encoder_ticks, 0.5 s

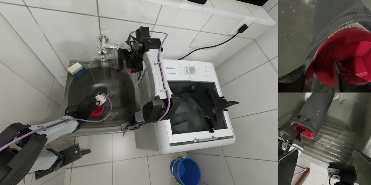R joints -15 81 88 -75 -21 1, 274 -240 253, 43 26 -87, -14 -93 -34, 87. L joints -53 92 29 18 -15 22, 247 -7 19, 62 -40 -68, -77 -46 -44, 29. Camera -50 -39 783, 29 -36 -89, -43 -88 22
1875,2972,3047,1193,1807,2064,87,1442,3090,2377,2255,1876,2302,29

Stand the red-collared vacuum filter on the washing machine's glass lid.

1888,2932,2947,1253,1770,2120,76,1435,3052,2373,2219,1868,2299,5
